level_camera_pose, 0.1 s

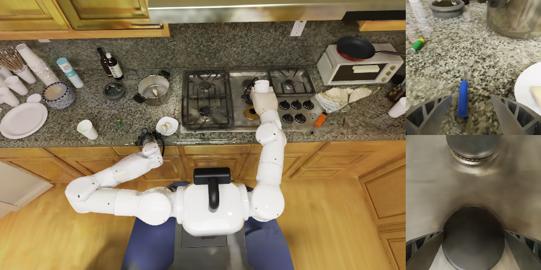R 293 1100 885, 0 86 51, 100 1 -1, 71. L -343 1058 611, -33 57 75, 92 0 39, 47. Camera 1092, -1 87 49, 100 2 0
R573775471500586551600501499071 L414764403467557575592500539047

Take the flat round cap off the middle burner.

R573775471500586551600501499063 L414764403467557575592500539046
